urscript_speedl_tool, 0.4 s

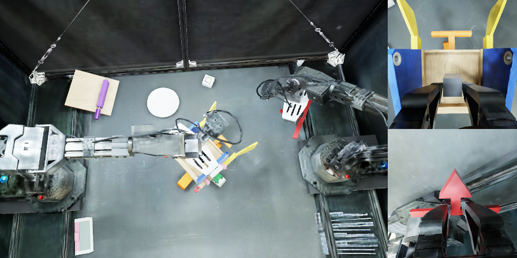R 335 879 342, 22 97 -12, 44 1 90, 14. L 5 791 193, 23 96 17, 66 -2 -75, 28. Camera 981, -1 95 32, 100 1 0

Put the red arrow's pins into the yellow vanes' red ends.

speedl(in_tool([-0.011, 0.000, -0.048, 0.00, 0.00, 0.00]), a=5) # right
rq_move(255) # right
speedl(in_tool([0.002, -0.002, 0.000, 0.24, 0.01, -0.77]), a=5) # left
rq_move(255) # left
